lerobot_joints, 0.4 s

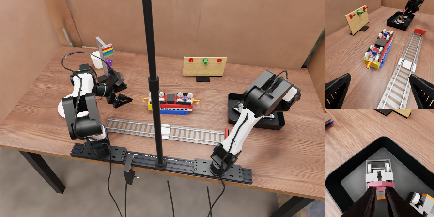R joints -42 107 68 -48 -46 -88, 336 -392 89, 53 48 -70, 71 -70 6, 13. L joints 24 60 42 -60 62 77, 217 184 194, 46 -76 -46, -86 -51 -1, 89. Camera -472 -96 919, 65 11 -75, 17 -99 0
{"right_j1.pos": -42.0, "right_j2.pos": 106.7, "right_j3.pos": 68.1, "right_j4.pos": -47.7, "right_j5.pos": -46.1, "right_j6.pos": -88.1, "right_grip.pos": 14, "left_j1.pos": 23.8, "left_j2.pos": 59.5, "left_j3.pos": 41.6, "left_j4.pos": -60.2, "left_j5.pos": 62.0, "left_j6.pos": 77.1, "left_grip.pos": 100}

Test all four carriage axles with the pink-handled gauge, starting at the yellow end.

{"right_j1.pos": -41.5, "right_j2.pos": 106.0, "right_j3.pos": 71.9, "right_j4.pos": -52.1, "right_j5.pos": -46.5, "right_j6.pos": -89.2, "right_grip.pos": 0, "left_j1.pos": 23.8, "left_j2.pos": 59.5, "left_j3.pos": 41.6, "left_j4.pos": -60.2, "left_j5.pos": 62.0, "left_j6.pos": 77.1, "left_grip.pos": 100}
